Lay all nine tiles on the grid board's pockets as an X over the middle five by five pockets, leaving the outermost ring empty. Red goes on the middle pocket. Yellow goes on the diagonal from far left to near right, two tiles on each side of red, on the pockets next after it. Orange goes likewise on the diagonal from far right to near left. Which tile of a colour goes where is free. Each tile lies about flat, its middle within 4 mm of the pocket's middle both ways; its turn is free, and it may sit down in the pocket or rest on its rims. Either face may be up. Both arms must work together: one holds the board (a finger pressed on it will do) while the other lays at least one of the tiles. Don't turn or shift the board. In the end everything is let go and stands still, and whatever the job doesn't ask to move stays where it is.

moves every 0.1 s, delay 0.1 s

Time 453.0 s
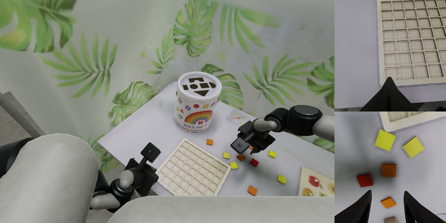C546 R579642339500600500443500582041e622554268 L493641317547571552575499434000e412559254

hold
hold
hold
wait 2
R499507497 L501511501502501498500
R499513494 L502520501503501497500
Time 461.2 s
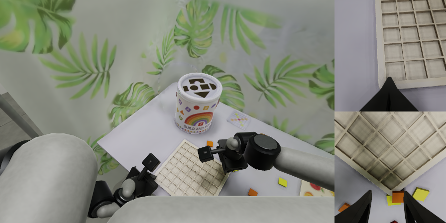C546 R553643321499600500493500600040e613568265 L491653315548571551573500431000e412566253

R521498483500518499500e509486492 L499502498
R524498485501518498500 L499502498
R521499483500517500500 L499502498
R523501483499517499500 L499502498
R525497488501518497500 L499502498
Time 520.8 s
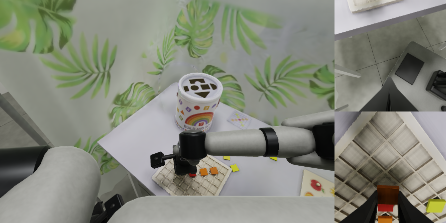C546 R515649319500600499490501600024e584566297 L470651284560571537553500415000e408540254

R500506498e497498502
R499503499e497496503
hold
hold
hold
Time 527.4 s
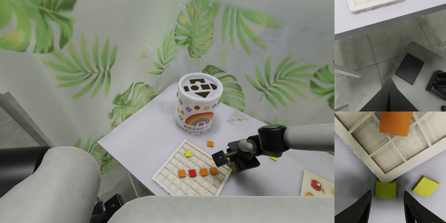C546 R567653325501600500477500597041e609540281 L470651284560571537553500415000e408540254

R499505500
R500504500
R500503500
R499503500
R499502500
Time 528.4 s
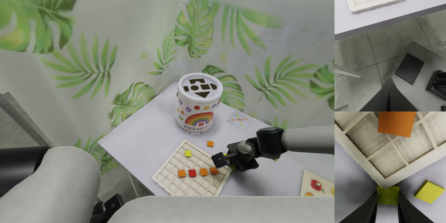C546 R567655325501600500477500597024e609542281 L470651284560571537553500415000e408540254

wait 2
R500494498
R500487498
R490480500500501501500
R483477501
R474481500499503499500
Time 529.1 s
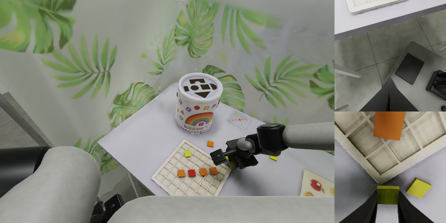C546 R564650326499600501477498597024e608540281 L470651284560571537553500415000e408540254

R470484502499504499500
R468488500
R468492502499502500500
R467495502499503499500
R466497501499502500500
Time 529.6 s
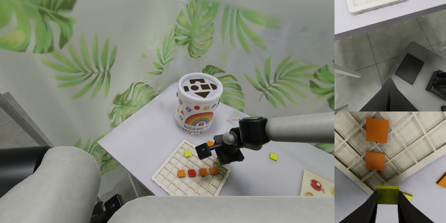C546 R550645328501600501482499598025e604542287 L470651284560571537553500415000e408540254

R466500499499502500500
R466501499499503500500
R467501500499503500500
R471502500499503500500
R476503501499503499500
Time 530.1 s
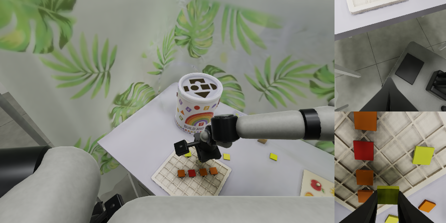C546 R533644329500600502485498599025e595549295 L470651284560571537553500415000e408540254

R477502500
R481502500
R488501499499502500500
R497505499
R501508498
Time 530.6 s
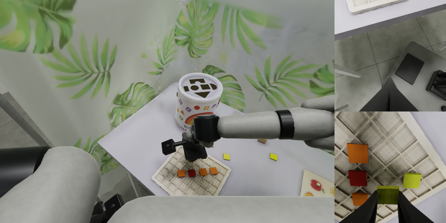C546 R524646330499600502487498599025e589555298 L470651284560571537553500415000e408540254

R503510498
R501507498
R501507499
R500507500
R500508499
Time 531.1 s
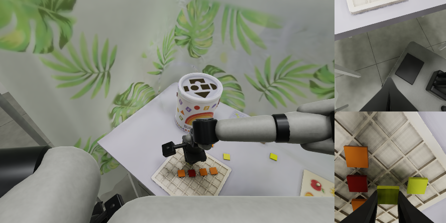C546 R524650330500600500489500599025e588557298 L470651284560571537553500415000e408540254

R500504499
hold
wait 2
R499502500
R498503500
R499504500
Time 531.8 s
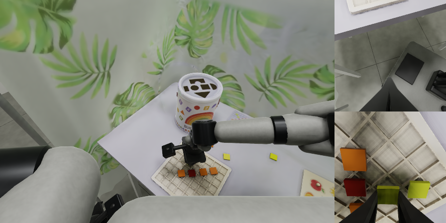C546 R524651330500600500489500599025e587558298 L470651284560571537553500415000e408540254

R500504499
R500502500
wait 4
R501502499
R501503499
R501504499
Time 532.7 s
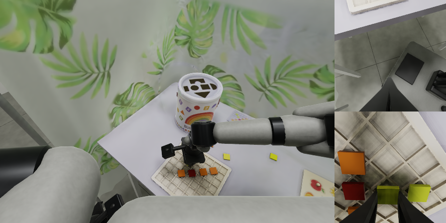C546 R524652330500600500489500599025e587559298 L470651284560571537553500415000e408540254

R500503500
hold
hold
R499501499500500500511
R500501499500500500511
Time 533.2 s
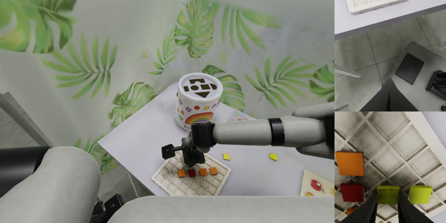C546 R524653330500600500489500599026e587560298 L470651284560571537553500415000e408540254

R500500500500500500508
hold
hold
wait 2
R500493500
R500486500
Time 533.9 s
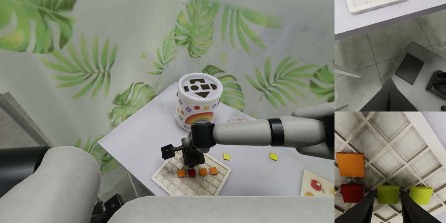C546 R523653330500600500489500599034e587559298 L470651284560571537553500415000e408540254

R502484502500495500500
R509488504499490499500
R513489506499485499500
R514487511500482499500
R517488514500481499507
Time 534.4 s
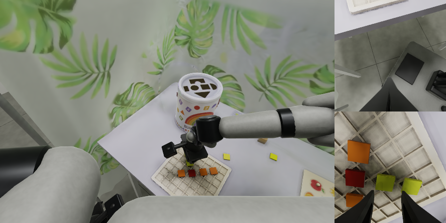C546 R524647331498600501471499596034e589551299 L470651284560571537553500415000e408540254

R519490515500482498507
R521494514500482498500
R520496513499481498500
R521498513499482498500
R521499514500482498500
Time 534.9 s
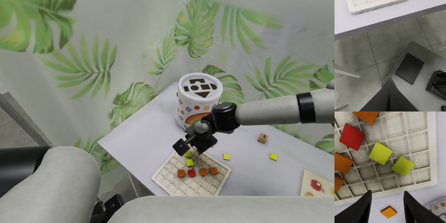C546 R530643338498600501443498582040e592541298 L470651284560571537553500415000e408540254

R520500514500481499500
R520501513499481499500
R519500514500482499500
R518498516500482499500
R516497517501482499500
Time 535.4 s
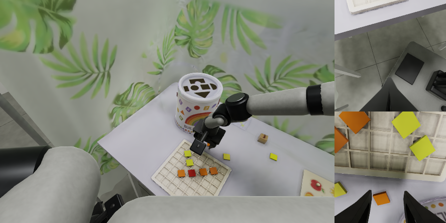C546 R540644344500600499416500554040e592538297 L470651284560571537553500415000e408540254

R516498518501482500500
R511499515500481501500
R509499514500484500500
R506499510500489500500
R500503505500495501500
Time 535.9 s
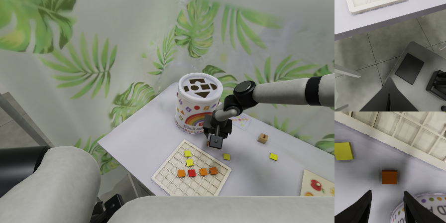C546 R549644352501600500404501527040e590538299 L470651284560571537553500415000e408540254

R497507502
R497510499
R497508499
R498507501
R498507502
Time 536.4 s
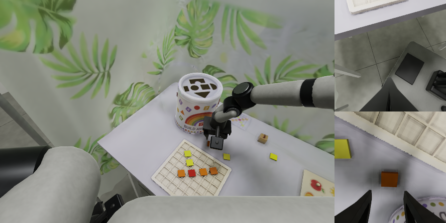C546 R549646352501600499403501524040e589540300 L470651284560571537553500415000e408540254

R498507502
R498504501
R498501501
R498500502
R498500502
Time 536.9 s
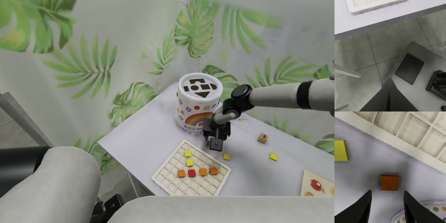C546 R549649352501600499403501524040e588541301 L470651284560571537553500415000e408540254

R498500502
hold
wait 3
R500506500
R500513500501501500500
R500515498
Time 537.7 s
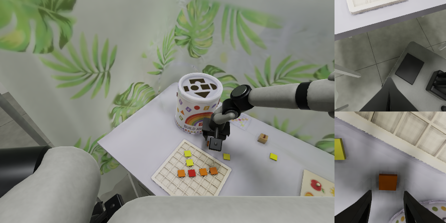C546 R548650353500600500403500524040e588542301 L470651284560571537553500415000e408540254

R500512498
R500509500
R500507501
R500505501
R500504501
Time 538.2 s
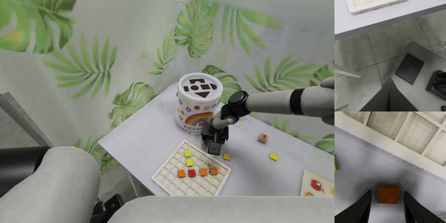C546 R548655352500600500403500524040e587546301 L470651284560571537553500415000e408540254

R500502501
hold
R500502501500501500481
R500501501500501500481
R501501500500500499489
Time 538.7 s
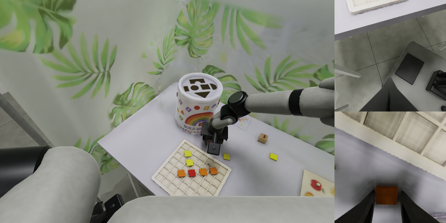C546 R548655353500600500403500525028e586546301 L470651284560571537553500415000e408540254

R502501499
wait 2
R500494500
R500486500
R495482496500505500500
R494482493500511499500
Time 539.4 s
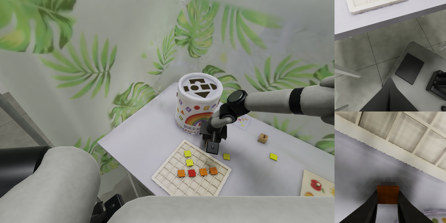C546 R546653353499600501403499526024e587545301 L470651284560571537553500415000e408540254

R488484485499515499500
R483484480499517500500
R480486478499518500500
R480489478499519499500
R478495476499519499500
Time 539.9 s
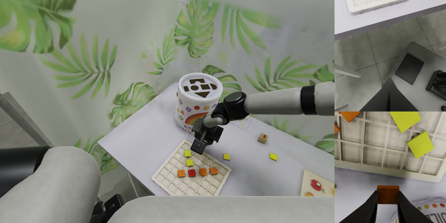C546 R537645346499600501415499553024e591540299 L470651284560571537553500415000e408540254

R476497476499518500500
R476500475499518500500
R473501473498518500500
R470502471498517501500
R470501473498517501500
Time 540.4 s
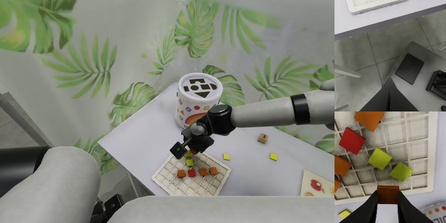C546 R528644337501600502437499578024e590542299 L470651284560571537553500415000e408540254

R470501473499517501500
R469501474499517502500
R468501474499517502500
R469501477500518502500
R478501484499510502500
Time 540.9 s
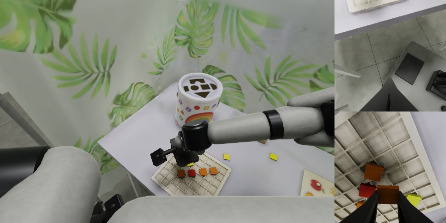C546 R514645324502600501470500595024e583555301 L470651284560571537553500415000e408540254

R480502485499508502507
R483501488500510501500
R481502485499509502500
R484501487499506502500
R492504495500503501500
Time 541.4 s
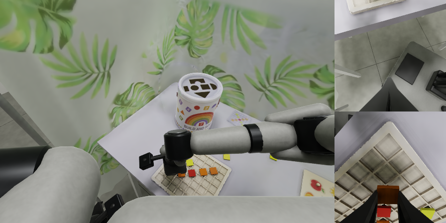C546 R506646318501600500487500599024e576566301 L470651284560571537553500415000e408540254

R495507498
R497508501
R498507501
R496506501
R497507500
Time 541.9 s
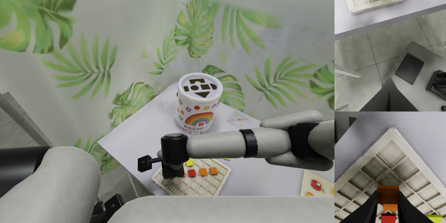C546 R505649316502600499490501599024e575569300 L470651284560571537553500415000e408540254

R497508500
R497505500
R497501501
R496499501
R496500501
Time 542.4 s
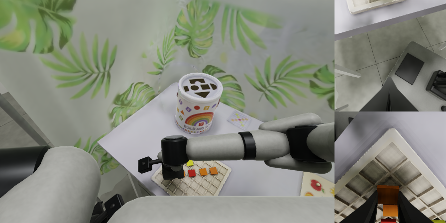C546 R505651316501600499490501599024e575571299 L470651284560571537553500415000e408540254

R496500501
R497500501
hold
hold
hold
hold
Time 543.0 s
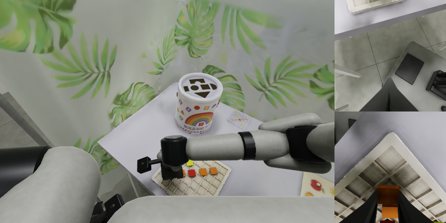C546 R504651316500600500489500599024e574571299 L470651284560571537553500415000e408540254

R501501501
R501503501
R501504501
R500503501
R500502499
hold
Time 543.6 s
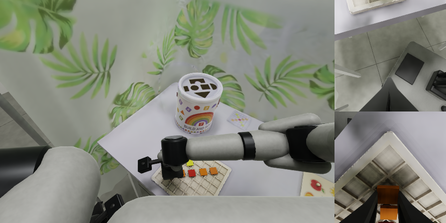C546 R505652317500600500489500599024e574571299 L470651284560571537553500415000e408540254

hold
hold
R499502499
R499503499
R500503499
R500502500
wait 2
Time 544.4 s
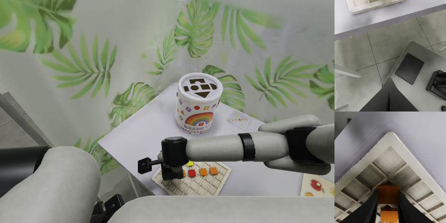C546 R505653317500600500489500599024e574571299 L470651284560571537553500415000e408540254

R500501500500500500514
R500501500500500500511
R500501500500500500507
hold
hold
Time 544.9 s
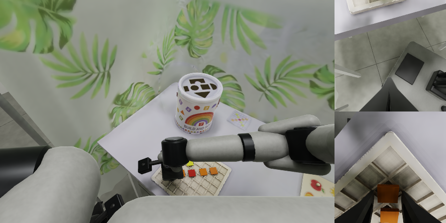C546 R505653317500600500489500599035e575571299 L470651284560571537553500415000e408540254

hold
R500493500
R500486500
R511481503500502500500
R525480508499505499500
R539486513499507498500
R541491513499507498500
R539494510499506499500
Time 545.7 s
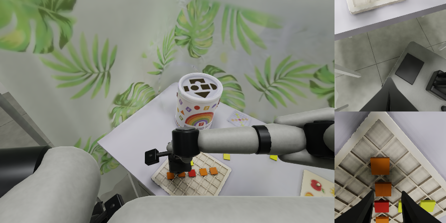C546 R513646321500600502493498600035e582566298 L470651284560571537553500415000e408540254

R537496509499506500507e525480493
R537497511499506500507e524479493
R538497516500506499500
R538497515500506499500
R537498512500505500500
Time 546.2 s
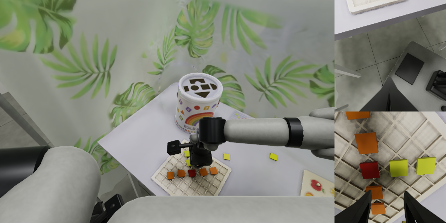C546 R529645326500600501502499600041e593559295 L470651284560571537553500415000e408540254

R536499509499505500500
R537499510499506499500
R536499511499506500500
R536499511498506500500
R538501510498506499500
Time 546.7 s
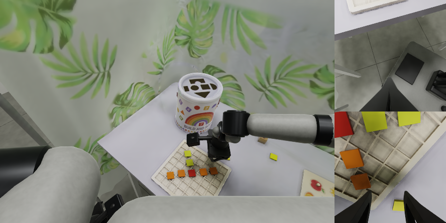C546 R547645333500600502511498599041e602552288 L470651284560571537553500415000e408540254

R532502508499505499500
R526501507499504500500
R521501505499504500500
R517501503498503500500
R509506500
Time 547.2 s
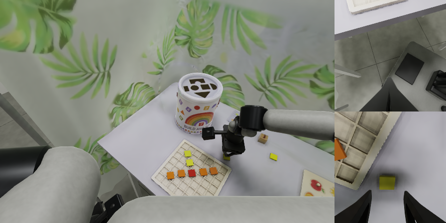C546 R559645337501600502517498598041e606549285 L470651284560571537553500415000e408540254

R503508498
R500509498
R499507498
R499506500
R499506501
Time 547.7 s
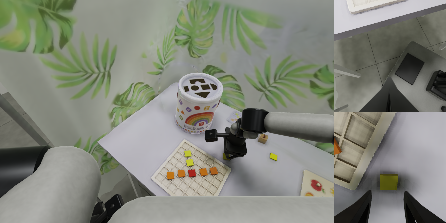C546 R562649337501600499519501598041e607550285 L470651284560571537553500415000e408540254

R499507501
R499504501
R499501501
R499499502
R499499502
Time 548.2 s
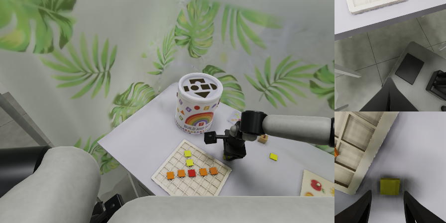C546 R562651336501600499519501598041e606552285 L470651284560571537553500415000e408540254

R499499502
R499499502
hold
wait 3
R501504500
R501508500
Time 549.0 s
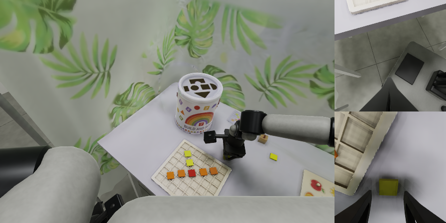C546 R562651337500600499519501598041e606552285 L470651284560571537553500415000e408540254

R500510500
R498509498
R498506500
R498505500
R498504500
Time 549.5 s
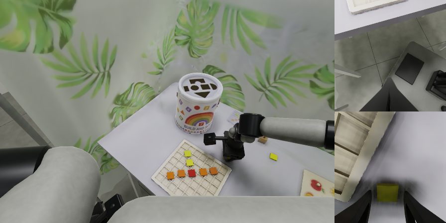C546 R563655337501600499519501598041e605554285 L470651284560571537553500415000e408540254

R498504499
R499502499
hold
R499501500501501500481
R499501500501501500481
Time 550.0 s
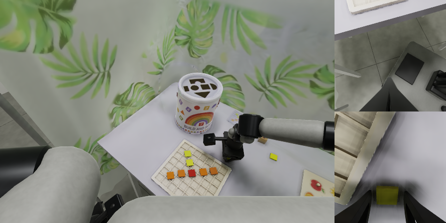C546 R562655337501600500519500598036e605555285 L470651284560571537553500415000e408540254

R499501498500500501489
R500500498
R501499498
R502499498
R500492499500500500507
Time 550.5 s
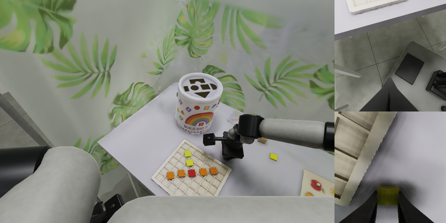C546 R562655337500600500519500598024e605555285 L470651284560571537553500415000e408540254

R500485499
R493480493500498499500
R487478486499496499500
R477482477498494500500
R476486475498494500500
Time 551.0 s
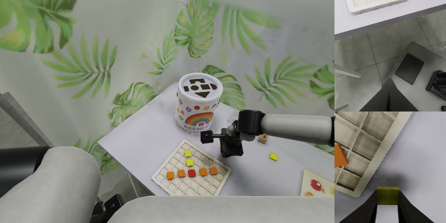C546 R557647335500600502515498599024e606551285 L470651284560571537553500415000e408540254

R479489477499494499500
R477493477500494499500
R472496478500494500500
R472498478500493500500
R472500478500493500500
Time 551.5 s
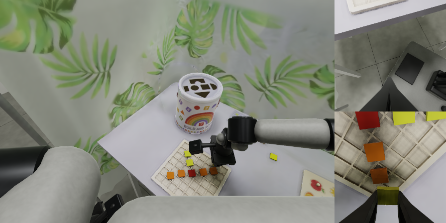C546 R545644324500600500504500600024e604551287 L470651284560571537553500415000e408540254

R472501476500493499500
R472500478500494500500
R473501478500494500500
R477502481500495500500
R479503481499495500500
